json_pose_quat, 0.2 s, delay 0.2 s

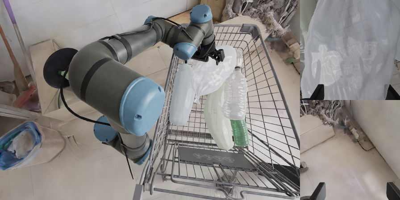R 373 -529 845, 48 0 -88, 3 -100 1, 88. L 441 103 517, -9 -28 -95, 23 93 -30, 88. Camera -16 198 1360, 23 17 -96, 24 -96 -11
{"right": {"position": [0.373, -0.529, 0.845], "rotation": [0.003, 0.969, 0.015, 0.246], "gripper": 0.088}, "left": {"position": [0.441, 0.103, 0.517], "rotation": [0.025, -0.120, -0.981, 0.148], "gripper": 0.088}}

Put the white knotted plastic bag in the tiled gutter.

{"left": {"position": [0.441, 0.100, 0.518], "rotation": [0.026, -0.128, -0.980, 0.153]}}
